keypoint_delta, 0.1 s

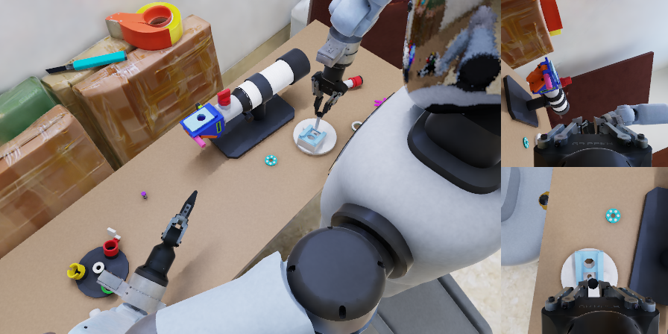R 186 848 670, -11 98 -14, -80 0 60, 17. L -122 767 386, 40 -14 90, 22 -94 -25, 19. Camera 1415, 0 86 51, 100 0 0

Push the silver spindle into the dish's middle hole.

R500504500487500510513500490 L500500500499504501501496499
